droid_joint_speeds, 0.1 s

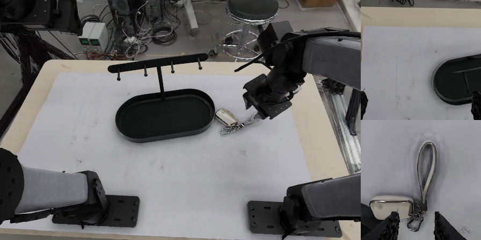R joints 13 82 53 -51 -4 66, 257 -159 73, 15 10 -98, -79 -59 -18, 33. L joints 13 76 98 -83 6 11, 274 275 309, 49 1 -87, 0 -100 -1, 94. Camera -78 11 561, 52 5 -85, 5 -100 -3

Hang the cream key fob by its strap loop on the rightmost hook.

[0.04, 0.03, -0.35, 0.35, 0.00, 0.09, 0.66, 0.00, 0.00, 0.00, 0.00, 0.00, 0.00, 0.00]
